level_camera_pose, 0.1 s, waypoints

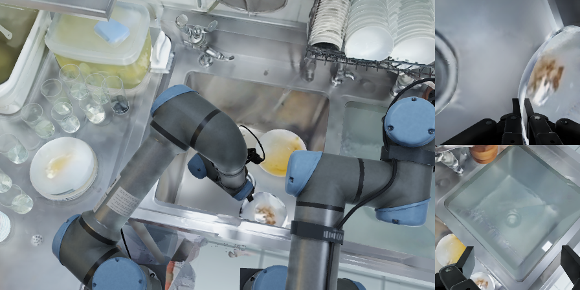R 415 837 379, 41 87 26, 54 0 -84, 88. L 120 1549 494, 38 78 -50, 47 -62 -62, 6. Camera 1632, 0 91 42, 100 0 0
R604709345541587526554500416088 L530887373538578450547438438006

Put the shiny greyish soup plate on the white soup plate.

R604709345541588526554499416088 L530887374538578450547437438000
